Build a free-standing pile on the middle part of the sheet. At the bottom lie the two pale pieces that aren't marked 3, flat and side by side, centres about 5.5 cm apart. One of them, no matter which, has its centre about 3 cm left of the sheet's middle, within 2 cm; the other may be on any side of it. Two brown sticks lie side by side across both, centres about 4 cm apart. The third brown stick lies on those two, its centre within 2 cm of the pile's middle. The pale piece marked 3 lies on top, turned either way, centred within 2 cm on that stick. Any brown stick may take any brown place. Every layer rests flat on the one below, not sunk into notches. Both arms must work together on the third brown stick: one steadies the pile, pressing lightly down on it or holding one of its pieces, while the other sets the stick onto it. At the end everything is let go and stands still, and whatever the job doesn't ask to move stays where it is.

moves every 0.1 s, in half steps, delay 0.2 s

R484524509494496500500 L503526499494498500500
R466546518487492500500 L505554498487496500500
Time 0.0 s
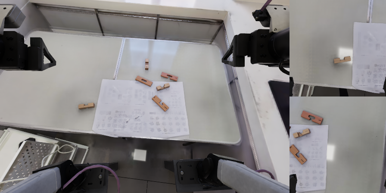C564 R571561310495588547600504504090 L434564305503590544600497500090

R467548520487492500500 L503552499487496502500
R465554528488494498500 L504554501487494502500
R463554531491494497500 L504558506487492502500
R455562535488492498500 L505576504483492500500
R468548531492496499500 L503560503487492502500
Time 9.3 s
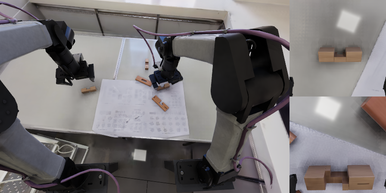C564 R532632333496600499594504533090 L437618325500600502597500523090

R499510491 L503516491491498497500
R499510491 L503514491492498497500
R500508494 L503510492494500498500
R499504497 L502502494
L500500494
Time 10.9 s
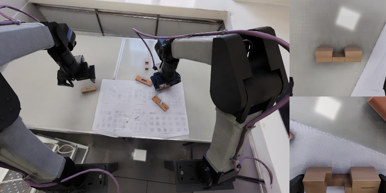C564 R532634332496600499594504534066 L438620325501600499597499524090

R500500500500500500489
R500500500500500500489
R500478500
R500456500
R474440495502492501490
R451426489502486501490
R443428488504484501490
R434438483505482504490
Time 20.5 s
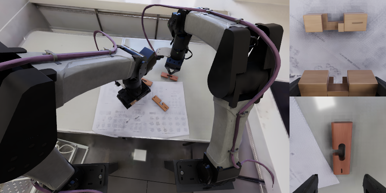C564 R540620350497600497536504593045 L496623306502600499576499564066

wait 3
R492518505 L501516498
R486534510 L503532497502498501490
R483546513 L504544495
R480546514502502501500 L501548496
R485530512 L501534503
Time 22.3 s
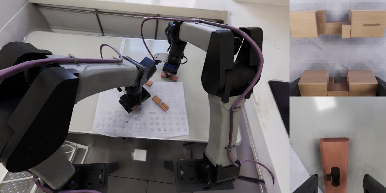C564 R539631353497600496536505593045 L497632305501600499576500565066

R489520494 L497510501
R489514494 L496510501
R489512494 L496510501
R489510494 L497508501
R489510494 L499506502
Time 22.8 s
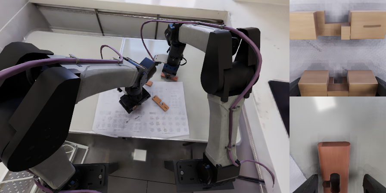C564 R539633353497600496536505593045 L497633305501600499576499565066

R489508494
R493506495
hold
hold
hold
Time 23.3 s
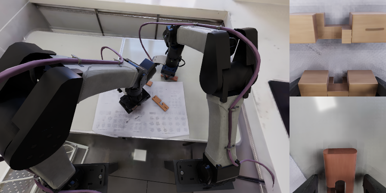C564 R538634352497600496536505593045 L497634305501600500576499565066

hold
R502498501501500498471 L498498499498498499518
R502498501501500498471 L498500499498498499518
R502498501500500500485 L499500497498500499513
R502498501500500500489
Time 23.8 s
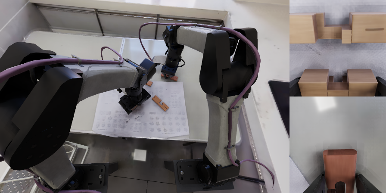C564 R538634352497600496537505593028 L497634305501600500576499565082

R502498501500500500489
R502498501501500498489
L501482498
L501466498
R502478501 L492436497505510504500
R500456500 L490406503512518507500
R485440488500508500490 L466400500521528507500
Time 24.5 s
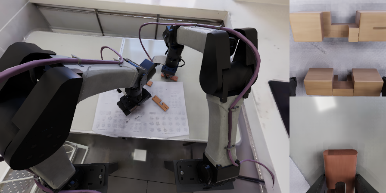C564 R538634352497600496537505593028 L495633304499600497576502565083

R467428480503514499490 L444406497526534509500
R455426471503518499490 L429430489523534513500
R440428461504520499490 L423450485521534514460
R435440455506524500490 L420458492521532514460
R434454447504526499490 L420458497523532513460
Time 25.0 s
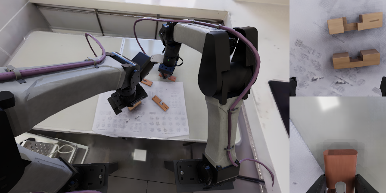C564 R531628348497600494542507590028 L487620300496600509586499551064

R455466460504522499490 L447462506521524507463
R453468466506524500490 L454462509521524506473
R448466466508526501490 L450464508521526506492
R438462461508528501490 L438462501523528506500
R447462475509520503490 L453464506522522504500
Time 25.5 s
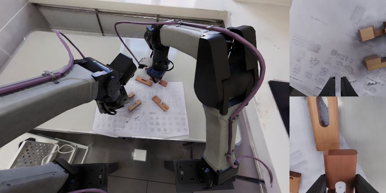C564 R520626337498600492553507585028 L475615296492598517592501538004

R446462472509522503490 L456462510522524504500
R446466468509524503490 L454466509521526506500
R436466460509528503490 L444464503523528506500
R447466470509522503490 L459466508522522504500
R443466471509522503490 L459464508524524504500
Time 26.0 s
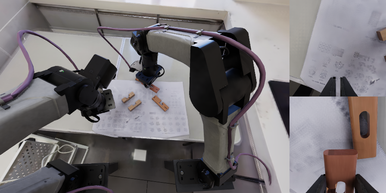C564 R509624329499600493562506578028 L463611293493596525596500527004

R443466469509524503490 L455466507524526504500
R441466464509526503490 L447464504525528502500
R454466475509518505490 L469466510521524501500
R464480481509518505490 L475468510521526501500
R474490491509518505490 L476474506519526500500
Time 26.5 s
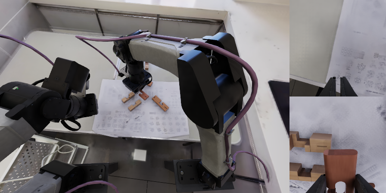C564 R497624320499600495570504572028 L452606291494593536598500518004

R481492495507516505490 L476474506518522498500
R484496503509510505490 L491476514518518498500
R487502506509506505490 L505482517513516498500
R492504505507504505490 L509486516511510500500
R493504508507502505490 L507484517511506498500
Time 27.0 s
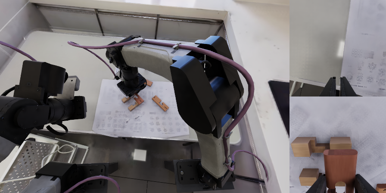C564 R495626318499600496575504566028 L448605290497592539600500508004

R492504510507500505490 L507484517511504498500
R493504508505500504490 L505484517511504498500
R493506508505500504490 L505484517511504498500
R494510506 L503486514509502499500
R498510506 L503490510507500498500
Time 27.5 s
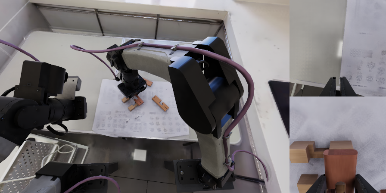C564 R495628318498600497576504565028 L448604291498591541600500506004

R501508509 L500494506
R500506511 L501496504
R501504509
R500502506
R501502504
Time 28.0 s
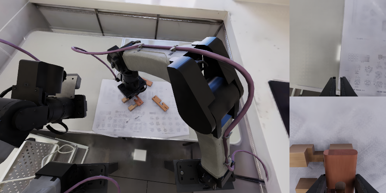C564 R494629318498600497576504565028 L449603292499590544600499505004

R500502506
R500502506
R501502504
hold
hold
hold
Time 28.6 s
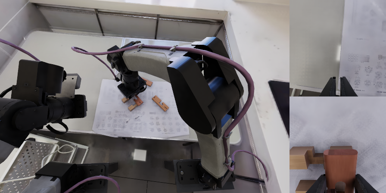C564 R494629318497600498575504565028 L449603292499590544600499505004

R502500501501500498518
R502500501501500498518
R502500501501500498513
hold
hold
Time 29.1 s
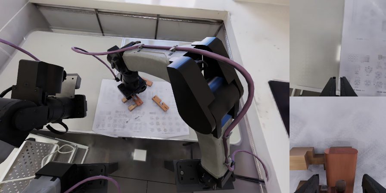C564 R494629318497600498575504565044 L449603292499590544600499505004

hold
R500484500
R500468500
R505446510500492500500
R511426523502482501500
R528436546501474503500
R546456561500468500500
R554476562498468499500
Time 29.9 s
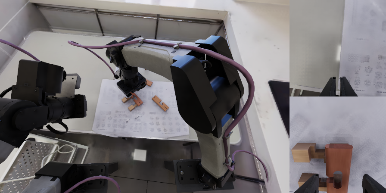C564 R494622322496600499572504570044 L449603292498590544600499505004

R550492556497466497500
R541500545497466497500
R531498537497468497500
R526494533498474499500
R520492528500478500500
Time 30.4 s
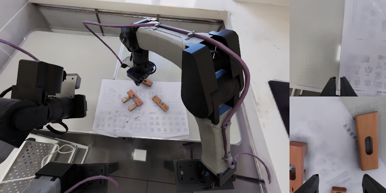C564 R504621335497600497559504580044 L449603292498590544600499505004

R518492521500482500500
R515494518498486499500
R513494517498488499500
R511494517498490499500
R514494514498490499500
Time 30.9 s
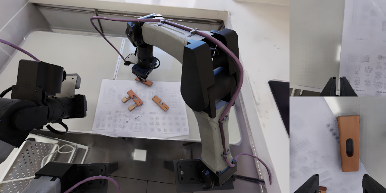C564 R507621340497600497551504586044 L449603292498590544600499505004

R512494513500490500500
R511494510500492500500
R506494506
R502494505
R501494503
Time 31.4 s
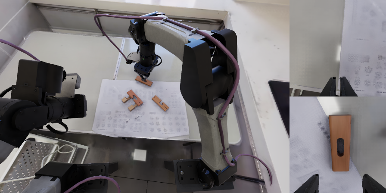C564 R508621342497600497547504588044 L449603292499590544600499505004

R501494503
R501494503
R502494501
hold
hold
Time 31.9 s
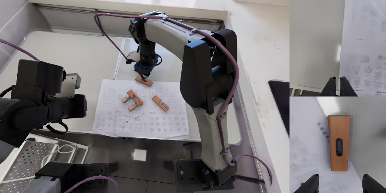C564 R508620342497600497546504589044 L449603292499590544600499505004

hold
hold
R500518500
R501536498
R501548496
R501552496500502500500
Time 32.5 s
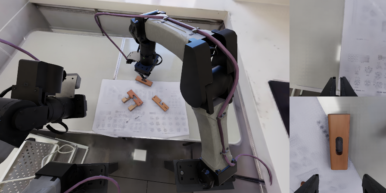C564 R509621342497600496546504589044 L449603292499590544600499505004

R499534504
R498532506
R498532506
R499530502
R500528500
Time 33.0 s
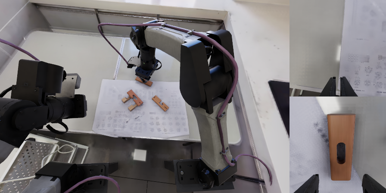C564 R509627342497600496546504589044 L449603292499590544600499505004

R500528500
R501526498
R501526498
R501528498
R500526500
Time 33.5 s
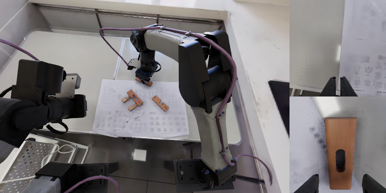C564 R509630342497600497546504589044 L449603292499590544600499505004

R501524498
R501520498
R501516496
R501514496
R501512496
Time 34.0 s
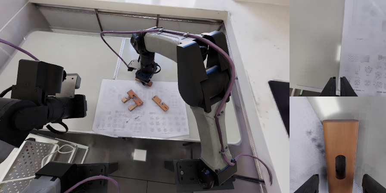C564 R509632342497600497546504589044 L449603292498590544600499505004

R501512496
R501512496
R501510496
R501506498
hold
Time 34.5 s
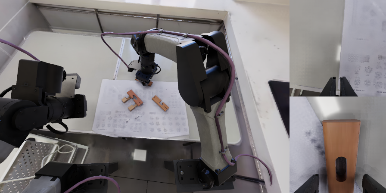C564 R509634341498600496546505588044 L449603292498590544600499505004

hold
hold
R500500500500502500472
R500500500500502500472
R500500500500500500485
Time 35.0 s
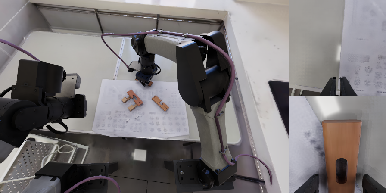C564 R509634341497600496547504588032 L449603292498590544600499505004

R500500500500500500489
R500500500500500500489
R500500500500500500489
R500478500
R500458500
R491426488500508500490
R483396477502518501490
R468404452504522501490
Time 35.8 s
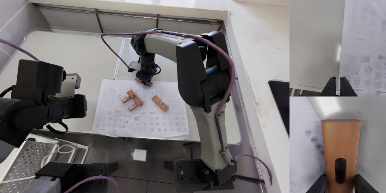C564 R509632341498600495548505588028 L449603292498590544600499505004

R456412433506524502490
R442428420505522504490
R458448440503516503490
R461460443503518503490
R460464439505522504490
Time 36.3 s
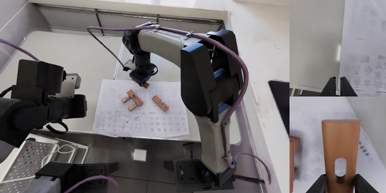C564 R503623330499600495558504581028 L449603292498590544600499505004

R454460428507524505490
R454456450510518508490
R449456452512518509490
R450462450510520508490
R450466439508522507490
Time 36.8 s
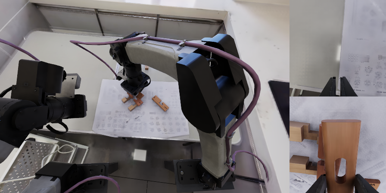C564 R497622317501600494566504575028 L449603292498590544600499505004

R457464455508516507490
R465480468509516510490
R474492482509516510490
R481494489507514509490
R479494499507508509490
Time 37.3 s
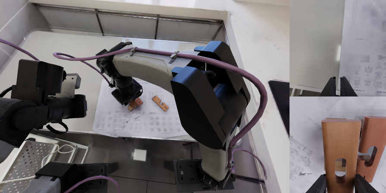C564 R492624307502600495574502568028 L449603292499590544600499505004

R478494503509504510490
R481494500507500509490
R485498499505498508490
R483496500505498508490
R483496500506498506490
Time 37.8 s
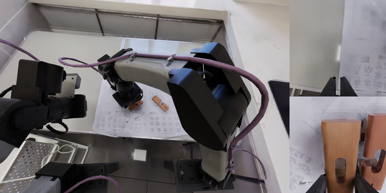C564 R492627307501600496577502564028 L449603292498590544600499505004

R485496501504498506490
R485498499504498506490
R489500500502498505490
R493500502
R493498502
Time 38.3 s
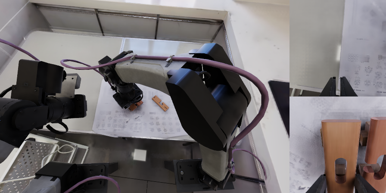C564 R491629307499600497577502564028 L449603292498590544600499505004

R494498500
R494496498
R494496498
R494496498
R494496498
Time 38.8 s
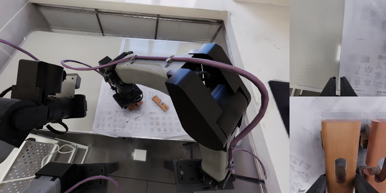C564 R491629308498600498577502564028 L449603292499590544600499505004

R496496499
R496496499
R496496499
R496496499
R496496499
R496496499
R496496499
R496496499
R498496499
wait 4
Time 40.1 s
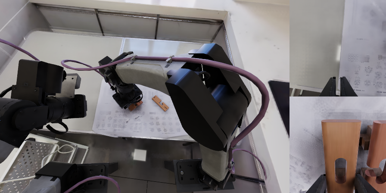C564 R490629308497600498576504565028 L449603292499590544600499505004

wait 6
R499498502503500499514
R499498502503500499509
R499500502501500498505
hold
hold
hold
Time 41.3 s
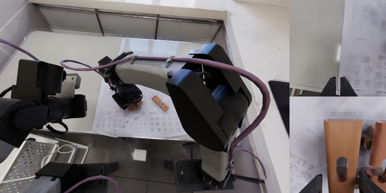C564 R490629307497600498576504565036 L449603292499590544600499505004

hold
R499492502
R499484504
R499468504 L514506509506516502500
R499456502 L527514518512532502500
R523446506499500497500 L540520525518544502500
R546442508493498495500 L547526530521552501500
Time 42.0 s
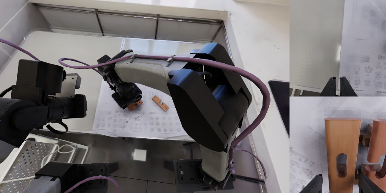C564 R490626308498600498576503565036 L449603293500589545600499502004

R574458512490496492500 L547520530522550499500
R594478517487496489500 L544512531524546498500
R603496516485496488500 L542512530522544497500
R582506504487494489500 L534510523518534498500
R580508501487492489509 L534510523518534498500
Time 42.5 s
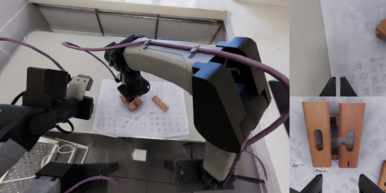C564 R501618311500600494576504565036 L455608296513585551597500477004

R583506505487490489509 L537514522516536497500
R595504509487492489505 L539518522516540497500
R577504504489494490500 L533514516514532497500
R573504503489494490500 L536514519517536495500
R570504500489492490500 L541516523522542493500
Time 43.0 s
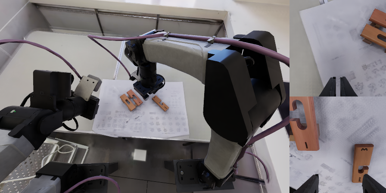C564 R516619314506599487576504565044 L460611299524581553591500459004

R553504496490492492500 L547522528522550491500
R541504493492496493500 L553522530523556489500
R522502491493496495500 L557514531526560486500
R515502488495498496500 L559510532529560485500
R512502490495498496500 L560508528530562483500
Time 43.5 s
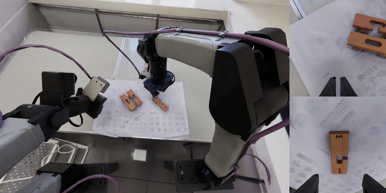C564 R523619316509598485574504567044 L465616304541576550578499437004

R512502490 L563508527530562481500
R512502491 L562504529529562479500
R507502492 L559494532529558479500
R503500497 L547484528528546480500
L539484521526540482500
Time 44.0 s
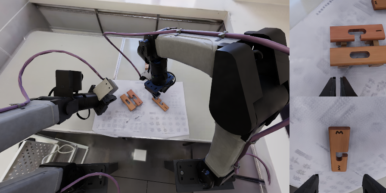C564 R524620314511598483573504568044 L474622308563568538554498416004

L535490510521536484500
L533496510516534485500
L530498506514530486500
L525496502511526487500
L522498499510524489500
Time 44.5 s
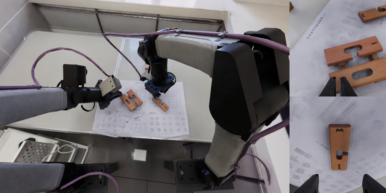C564 R524620314511598482573504568044 L478623313574560531537502407004

L518504498509524488500
L515508493507524488500
L512508490502518490500
L512502485501514492500
L512498485501510492500
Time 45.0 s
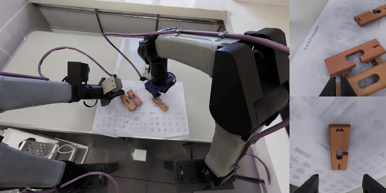C564 R524620314511598482573504568044 L480625315579556525527506404004

L509498486498508493500
L509500486498506493500
L509500488498506493500
L506500489498506495500
L505502491
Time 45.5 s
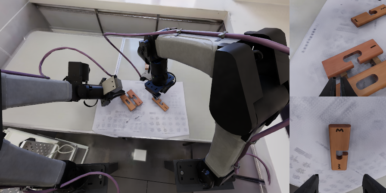C564 R524620314511598482573504568044 L480624314581554524524506403004

L502502494
hold
hold
hold
hold
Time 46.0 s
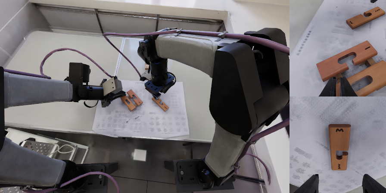C564 R524620314511598482573504568044 L481624313582553521522505403004

R492516510 L492508505496498501500
R483532517500502500500 L485514512494498500500
R482546521500504500500 L487520508491498501500
R481562517 L492522499491500501500
R487558508 L498514493494502500500
R490552503 L500514494494500500500
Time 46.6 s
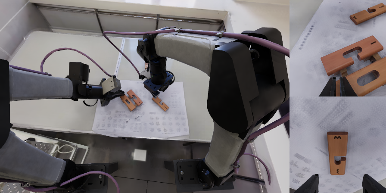C564 R522622317510598484573504568044 L479627314582554520523501403004

R494550500 L500512494
R495546496 L499510496
R499552491494504498500 L499508496496500499500
R500552487492504497500 L499510496
R500550487492504497500 L499510496496500501500
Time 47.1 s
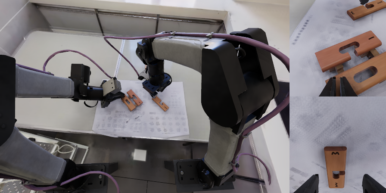C564 R521625318509599486573503568044 L479629313582554518523498403004

R500550487492502497500 L499508497
R501550485494502498500 L499510497
R503548486492502497500 L498510495
R501546485492502497500 L498510495
R500540489494502498500 L498510495
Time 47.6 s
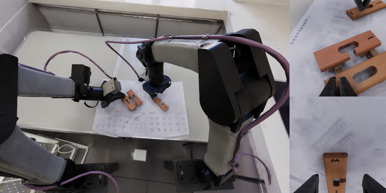C564 R522629318509598485574503567044 L480629313583553517522497403004

R500536487494502498500 L498510495
R500534487492502497500 L498510495
R500532487492502497500 L498510495
R500532487492502497500 L498510495
R500532487492502497500 L498510495
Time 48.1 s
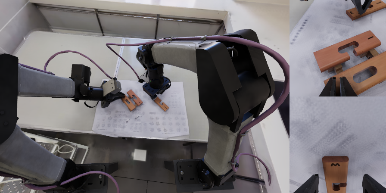C564 R522630318509599486574503567044 L480629313583553517522497403004

R500528487494502498500 L498508495
R501518492 L497508497
R499506497 L498508495
L498508495
L498508495
